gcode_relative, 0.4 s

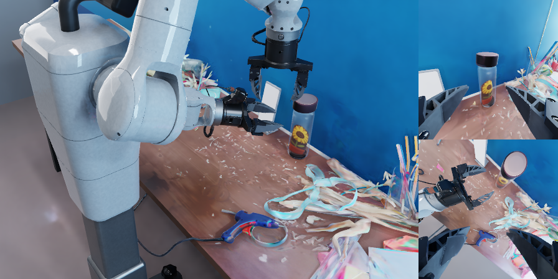R 408 -104 274, 0 0 -100, 64 -77 0, 78. L 497 -14 135, 87 -45 -20, -46 -89 0, 77. Camera -293 -807 827, 48 67 -57, 81 -58 0

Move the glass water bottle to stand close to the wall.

T1 G91 G1 X0.0 Y0.0 Z0.0 A0.0 B0.0 C0.0 S78.8
T2 G91 G1 X-0.5 Y0.5 Z0.0 A0.0 B0.0 C0.0 S78.8
